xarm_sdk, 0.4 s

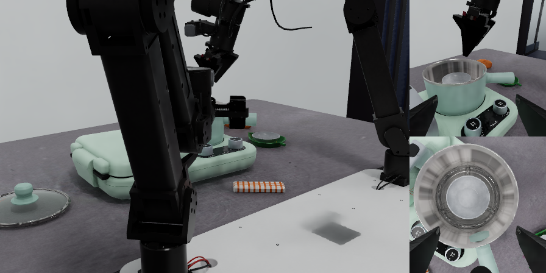R 365 -81 199, 29 13 -95, 51 -86 4, 88. L 230 46 176, 69 -72 -5, -72 -69 0, 88. Camera -440 593 361, 75 -61 -27, -63 -78 0
right.set_servo_cartesian([365.1, -80.9, 199.0, 177.4, -18.5, 31.5])
right.set_gripper_position(850)
left.set_servo_cartesian([229.5, 46.0, 176.5, -179.8, -87.3, -46.2])
left.set_gripper_position(850)

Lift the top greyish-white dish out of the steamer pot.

right.set_servo_cartesian([373.8, -61.6, 172.2, 179.4, -11.2, 33.5])
left.set_servo_cartesian([234.9, 39.8, 193.1, -201.1, -89.3, -25.0])
